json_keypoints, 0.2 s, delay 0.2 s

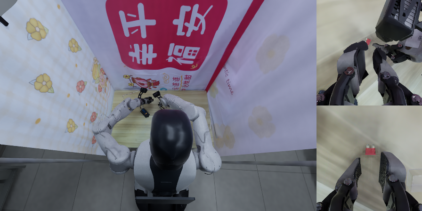R 535 13 41, 28 22 -93, 58 -81 -2, 27. L 538 101 125, 43 -68 -59, -41 -73 55, 8. Camera -7 28 1303, 38 1 -92, 1 -100 -1
{"right": {"points": [501.1, -14.1, 153.4, 521.3, 31.8, 41.9, 548.5, -6.4, 41.0]}, "left": {"points": [486.5, 183.3, 195.7, 532.0, 91.0, 132.3, 543.4, 111.3, 117.1]}}

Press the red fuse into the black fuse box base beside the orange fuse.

{"right": {"points": [508.0, -9.3, 137.8, 527.8, 36.9, 26.2, 555.7, -2.2, 25.3]}, "left": {"points": [486.5, 183.3, 195.7, 532.2, 91.4, 132.0, 543.2, 110.8, 117.5]}}
